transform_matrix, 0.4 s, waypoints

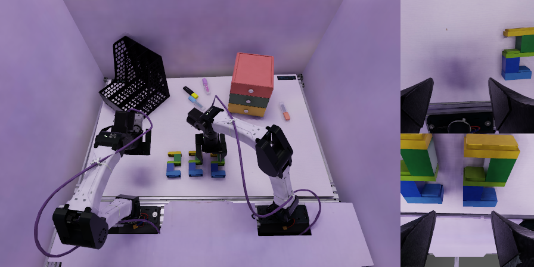R 213 -18 82, -4 -1 -100, 5 -100 1, 74. L 226 277 150, 49 -3 -87, -5 -100 0, 74. Camera -185 8 952, 52 2 -86, 0 -100 -2
right matrix: 0.998 0.052 -0.041 0.213 0.051 -0.999 -0.008 -0.018 -0.042 0.006 -0.999 0.082; gripper: 0.074
left matrix: 0.869 -0.053 0.492 0.226 -0.046 -0.999 -0.026 0.277 0.493 0.000 -0.870 0.150; gripper: 0.074

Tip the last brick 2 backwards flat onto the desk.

right matrix: 0.973 0.008 0.230 0.203 0.009 -1.000 -0.002 0.023 0.230 0.004 -0.973 0.126
left matrix: 0.872 -0.053 0.487 0.225 -0.047 -0.999 -0.026 0.277 0.488 0.000 -0.873 0.148
